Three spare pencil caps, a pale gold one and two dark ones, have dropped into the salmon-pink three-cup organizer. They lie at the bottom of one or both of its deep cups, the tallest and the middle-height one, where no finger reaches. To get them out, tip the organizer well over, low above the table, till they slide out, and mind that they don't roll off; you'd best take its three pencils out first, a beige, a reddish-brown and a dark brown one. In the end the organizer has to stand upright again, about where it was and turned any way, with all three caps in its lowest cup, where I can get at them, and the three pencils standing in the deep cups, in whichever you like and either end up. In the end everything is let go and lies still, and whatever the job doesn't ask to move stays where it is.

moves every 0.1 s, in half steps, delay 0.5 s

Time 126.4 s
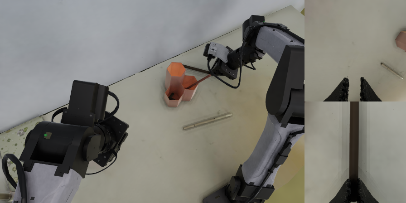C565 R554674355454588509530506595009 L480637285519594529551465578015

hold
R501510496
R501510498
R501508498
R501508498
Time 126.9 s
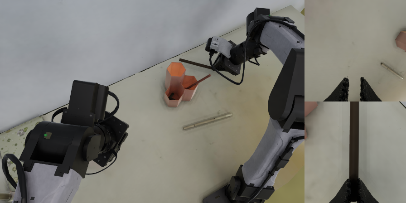C565 R554666356455588513530501595009 L480637285519594529551465578015

R501508498
R501508498
R501508498
R501508498
R501508498
R495468502502494490493
R489430506506486479493
R485406511511480466493
R479396515518474460493
R481404505517474455493
R487408501517474451493
R490410505520474450493
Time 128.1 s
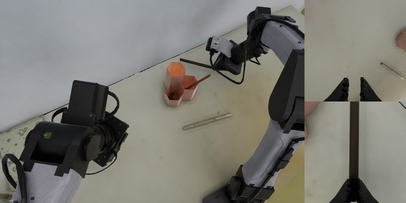C565 R555665356458590512529501596009 L480637285519594529551465578015

R490408505520472448493
R490406505520472448493
R492404505523474447493
R490408503523474447493
R491412501521474446493
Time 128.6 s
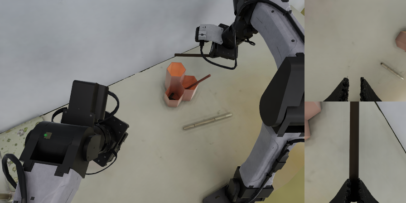C565 R548650360480597516511486598009 L480637285519594529551465578015

R490412498521474446493
R491410501521476446493
R491420495519476445493
R490424492520476443493
R490432487518476443493
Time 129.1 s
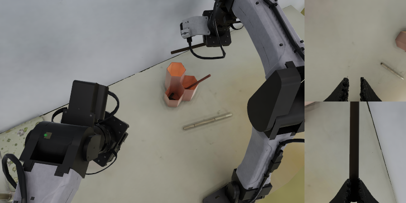C565 R541634361506596527485474595009 L480637285519594529551465578015

R487428484520476443493
R490424477522476444493
R491422469524478445493
R495426453525478446493
R499432435527478446493
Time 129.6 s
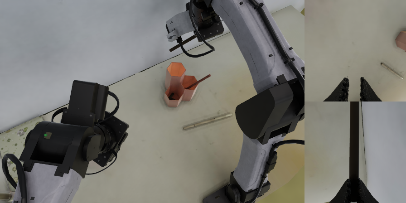C565 R535623359525589539463472589009 L480637285519594529551465578015

R501456436526482456493
R499474448526488467493
R498496478524496482493
R496512500521500489493
R495518513522504498493
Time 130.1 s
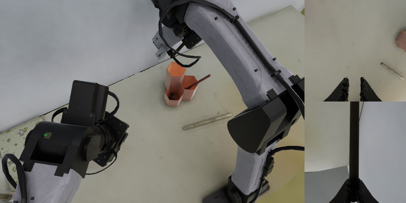C565 R529616350543575551440481578009 L480637285519594529551465578015

R492518516521504502493
R489512513520502504493
R489506513522502504493
R489506511520502504493
R491502512520504504493
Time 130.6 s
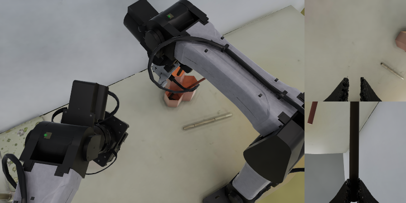C565 R528622342549567556432489573009 L480637285519594529551465578015

R493498512519504505493
R494500510520502504493
R494504510518502503493
R494500510518502503493
R493496512518502503493
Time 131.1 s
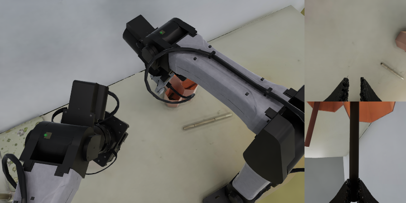C565 R526631342549566557432488573009 L480637285519594529551465578015

R494498510518502503493
R494500510516502502493
R492502510516502502493
R491500512516502502493
R492502510514502501493
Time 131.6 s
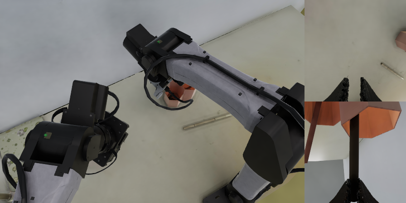C565 R526636343549566557432487573009 L480637285519594529551465578015

R492502510515502499493
R492504510515502499493
R492504510513502499493
R494504510513502499493
R493504512513504499493
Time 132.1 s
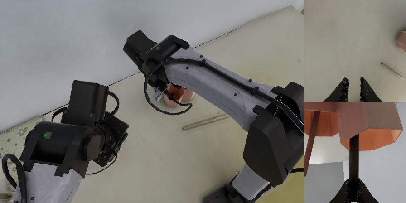C565 R525640342548566558432486572009 L480637285519594529551465578015

R494506510511504498493
R491506512511502498493
R492512510510502495493
R494510510510502495493
R496506511508502495493
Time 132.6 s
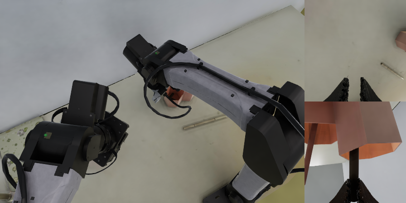C565 R524642342547566559433484572009 L480637285519594529551465578015

R496502511510502495519
R496500509510502495519
R498500510508502495514
R498500510508502495500
R499500508508502497500
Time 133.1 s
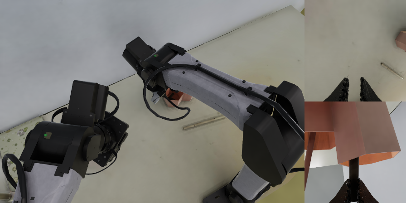C565 R524644342547565559433483572009 L480637285519594529551465578015

R498498506505502498500
hold
hold
hold
hold
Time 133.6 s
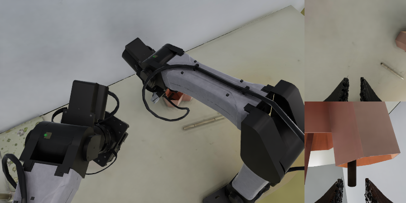C565 R524644343548563560433482572026 L480637285519594529551465578015

hold
R486466482
R473434464
R486446447489506511500
R516476437476514518500
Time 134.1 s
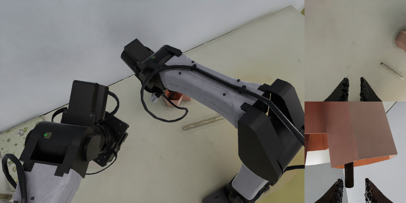C565 R523644344549562561433481572026 L480637285519594529551465578015

R546516426463522524504
R549528418457524535500
R545532410458524542510
R541542400456524543508
R531552398456522543510
R522558399456522543506
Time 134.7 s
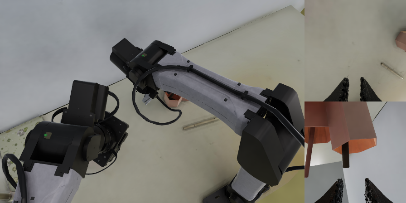C565 R520640336547569555438482576029 L480637285519594529551465578015

R514544420465518536500
R506542423467518536500
R501540425471518536500
R500540427471518536500
R496534438476516534500
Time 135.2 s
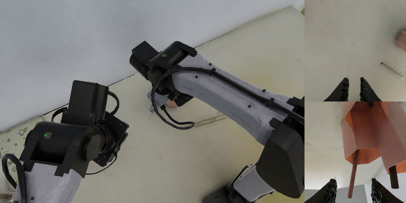C565 R527648324538586534451488586043 L480637285519594529551465578015

R489528451481514531500
R488524459485510528500
R488520465487510527500
R488514470488508525500
R489510472489508522500
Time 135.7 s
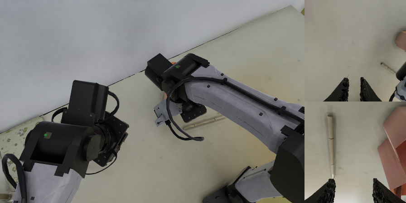C565 R531658311529595515461498592043 L480637285519594529551465578015

R489508472489506522500
R491508473490506520500
R493508474490508520500
R492504477493506519500
R493498480493506517500
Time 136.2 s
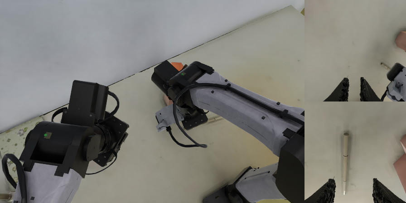C565 R531663307523597508465500594043 L480637285519594529551465578015

R491494484493504517500
R491492484494504515500
R493492484494504515500
R493492484494504515500
R492494486495502513500
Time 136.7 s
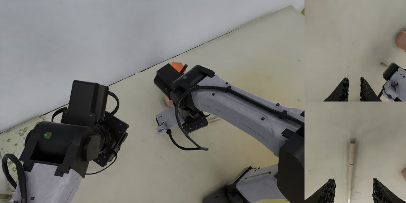C565 R531665305521598506466501594043 L480637285519594529551465578015

R494498489495502507500
R497502490
R500502494
R501502496
hold
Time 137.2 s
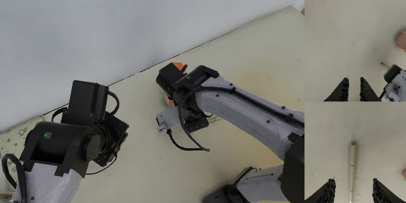C565 R530664305516599505468500595043 L480637285519594529551465578015

hold
hold
hold
hold
hold
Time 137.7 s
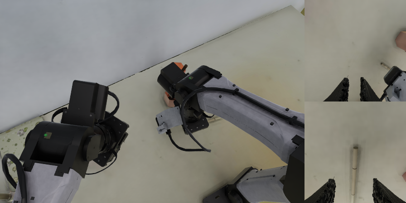C565 R530664304514599503469501595043 L480637285519594529551465578015

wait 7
R504530506500504500500
R507560509500508500500
R505558510502506501500
R500552517505504504500
R491542524510502508500
R491538522509502505500
R492532521507502505500
R492524521507500505500
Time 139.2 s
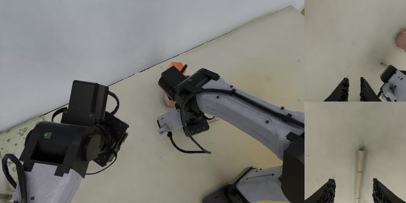C565 R532670302517599499470506595043 L480637285519594529551465578015

R493520519507500505500
R496520516505500504500
R497520514
R497516514505500504496
R496512511
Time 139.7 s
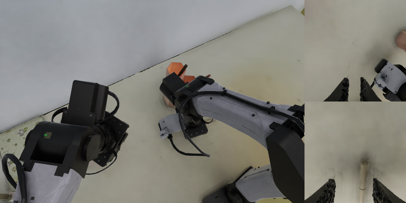C565 R532676303516599501471504596043 L480637285519594529551465578015

R496510511
R496508511
R496510511
R496510511
R496508511503500503461
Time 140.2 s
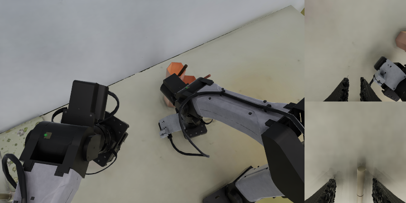C565 R532678303515599501472503596040 L480637285519594529551465578015

R496508509503500503461
R500508500500498500485
R499508497498498499495
R499508497498498499495
R499508497498498499495
R499508497
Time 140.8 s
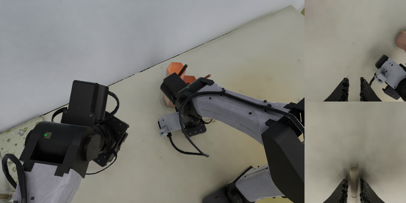C565 R532678305514599503472501596007 L480637285519594529551465578015

R499508497
R499460497
R501412498
R499414497
R497424501
R505452493
R506466490
R501466496
R500466500
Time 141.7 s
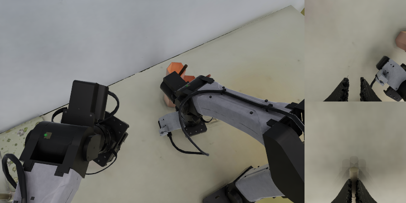C565 R531673306515599503472502596007 L480637285519594529551465578015

R497470503
R497478503
R500490500
hold
hold
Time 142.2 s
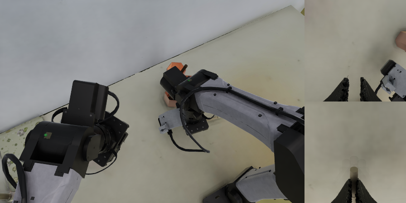C565 R532670304515599501472503596007 L480637285519594529551465578015

hold
hold
hold
hold
hold
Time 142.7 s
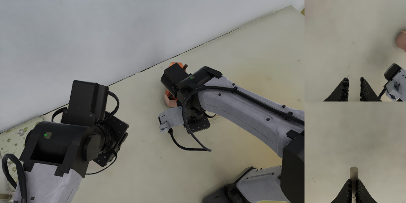C565 R532667305515599502472502596007 L480637285519594529551465578015

hold
R477464508507508509495
R456428513515516517495
R447414514523526524495
R450424506523532528495
R460446497521536529495
R461454502520540531495
R455452510523540535495
R450448519528540539495
R446444528532542540495
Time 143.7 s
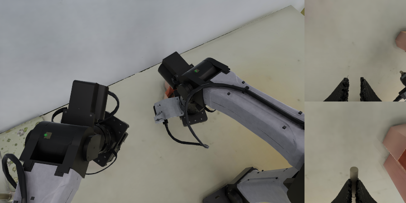C565 R525654309504599515479486597007 L480637285519594529551465578015

R445440537535542542495
R445438543535542542495
R448434551540544541495
R449430553542544542495
R450426556543544544495
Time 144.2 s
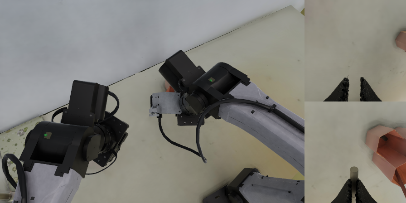C565 R520644308491595529504471596007 L480637285519594529551465578015

R452422558543546544495
R455420562543546544495
R455416562544546547495
R458412563546546548495
R460408564547546550495
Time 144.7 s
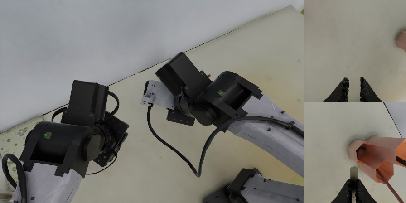C565 R514636312482587546527459587007 L480637285519594529551465578015

R462404565549546551495
R464402565548546553495
R466402566548546553495
R470404568548544553495
R471408570546544552495
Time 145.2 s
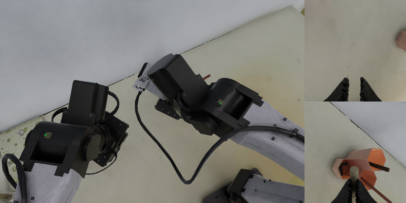C565 R509626319481571568554450568007 L480637285519594529551465578015

R473416569544544552495
R475416570544544552495
R481418570546542552495
R488420570546542552495
R500436577544540552495
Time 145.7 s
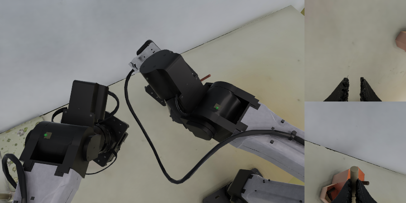C565 R506614328485550585577452542007 L480637285519594529551465578015

R511450582543540549495
R520480570535532542495
R520508548527524534495
R513530527520516525495
R508534518515512521495
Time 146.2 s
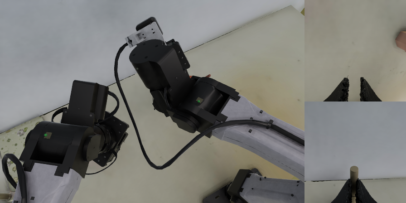C565 R503607337493532595590460520007 L480637285519594529551465578015

R505534515512510518495
R506534513511508517495
R506534511511508515495
R506536511509508514495
R505534510509506514495
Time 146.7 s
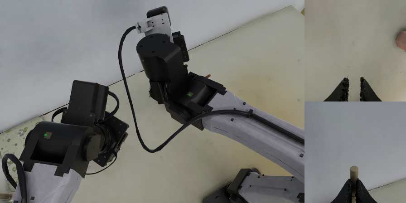C565 R507608345501520598595470505007 L480637285519594529551465578015

R503530510508506514495
R503528510508506514495
R501526509508506514495
R503528510508506514495
R503530510506506511495
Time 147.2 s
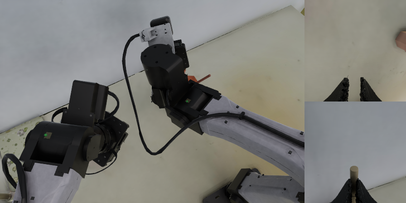C565 R508613345502519598596471504007 L480637285519594529551465578015

R503530508506504511495
R502528507506504511495
R502528507506504511495
R501528509506504511495
R502530507506504511495
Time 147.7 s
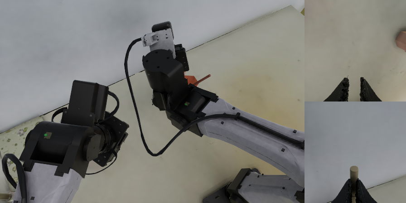C565 R509617346503518598596472503007 L480637285519594529551465578015

R502532507506504511495
R502530507506504511495
R502530507506504511495
R503532508506504511495
R504532506506502511495
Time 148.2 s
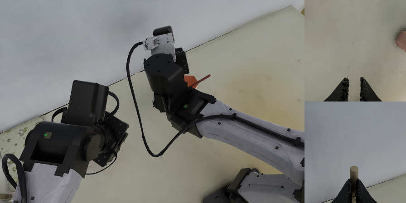C565 R510620346503518598596472502007 L480637285519594529551465578015

R504534506506502511495
R502532505506502513495
R500532506506502513495
R500534506506502513495
R500534504506502513495
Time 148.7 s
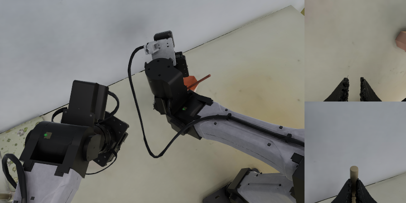C565 R511624346504518598596472502007 L480637285519594529551465578015

R500534504506500513495
R501532503508500514495
R502532505508500514495
R500530504506500513495
R500528504506500513495
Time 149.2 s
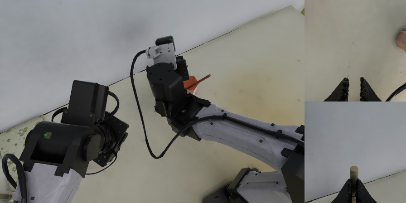C565 R512629346505518598596471501007 L480637285519594529551465578015

R499526502506500513495
R499528502506500511495
R501528503506500511495
R501528503506500511495
R502526501506500511495
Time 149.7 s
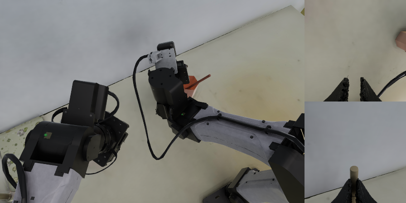C565 R513633346505518598596472500007 L480637285519594529551465578015

R502528501506500511495
R502522501506500511495
R502518501506500511495
R499512502506500511495
R499510502506500511495
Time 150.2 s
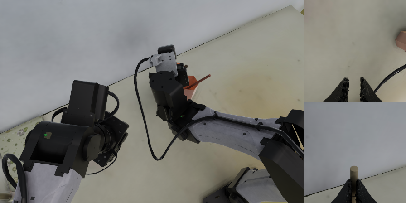C565 R513637346505518598596472500007 L480637285519594529551465578015

R500512500505500510495
R500512500505500510495
R500508500505500510495
R497500501505500510495
R497490503505498508495
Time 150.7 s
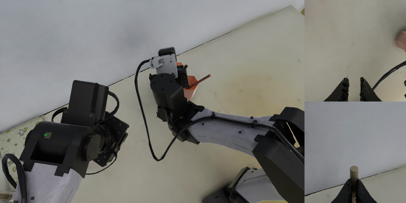C565 R513638346505517598596473500007 L480637285519594529551465578015

R497490501504498506495
R500494500
hold
R500500500500500500521
R500500500500500500521
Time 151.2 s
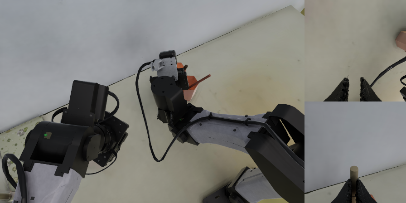C565 R513640346505517598597475500007 L480637285519594529551465578015

R500500500500500500515
hold
hold
hold
hold
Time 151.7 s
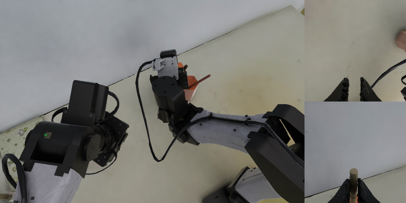C565 R513639347504516599597477500026 L480637285519594529551465578015

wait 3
R500486472
R499472446
R501464436
R536440445
R579436462499508497500
R611434485496508494519
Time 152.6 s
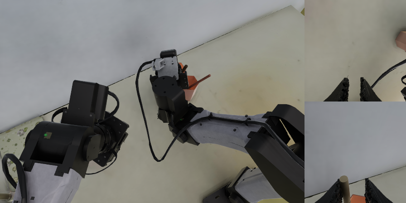C565 R513640345503516599597477500026 L480637285519594529551465578015

R620434506495506492520
R615444514492500488525
R600454513489492483516
R591446509489488485508
R585430507492484488500
